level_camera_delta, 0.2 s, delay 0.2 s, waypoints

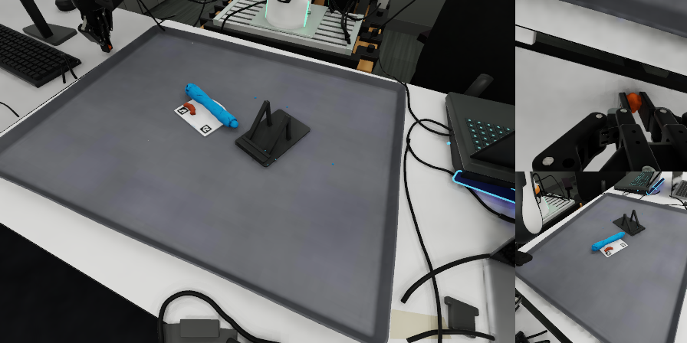R -446 408 729, -12 99 3, -16 1 -99, 17. Camera 414, 2 83 56, 100 -2 0

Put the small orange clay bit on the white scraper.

R550440450499491502483
